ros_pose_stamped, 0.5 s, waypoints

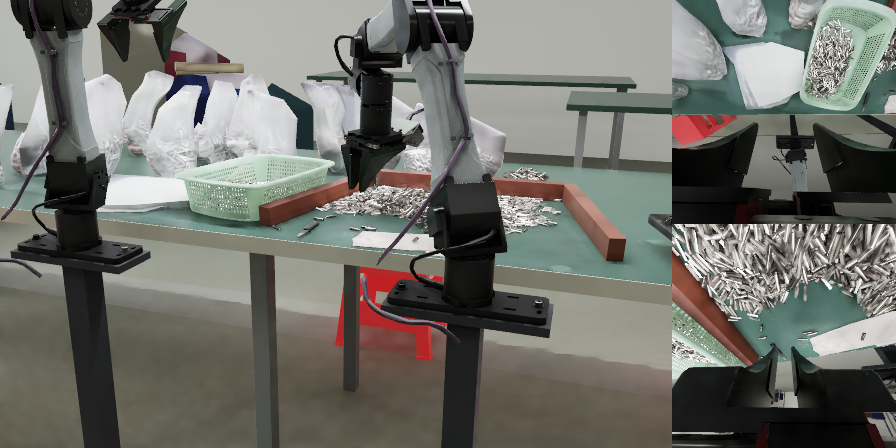R 320 -57 73, 7 5 -100, -43 -90 -7, 21. L 277 357 300, 47 1 -88, -1 -100 -1, 87. Camera -800 -424 340, 90 33 -28, 35 -94 0
right_pose: {position: {x: 0.3197, y: -0.0567, z: 0.0733}, orientation: {x: -0.974, y: 0.222, z: -0.029, w: 0.031}}
right_gripper: {position: 0.0210}
left_pose: {position: {x: 0.2766, y: 0.3566, z: 0.2998}, orientation: {x: -0.970, y: 0.005, z: -0.242, w: 0.005}}
left_gripper: {position: 0.0870}

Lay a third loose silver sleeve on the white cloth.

right_pose: {position: {x: 0.3289, y: 0.0008, z: 0.0372}, orientation: {x: -0.931, y: 0.363, z: -0.012, w: 0.020}}
right_gripper: {position: 0.0213}
left_pose: {position: {x: 0.2765, y: 0.3565, z: 0.2999}, orientation: {x: -0.970, y: 0.005, z: -0.242, w: 0.005}}
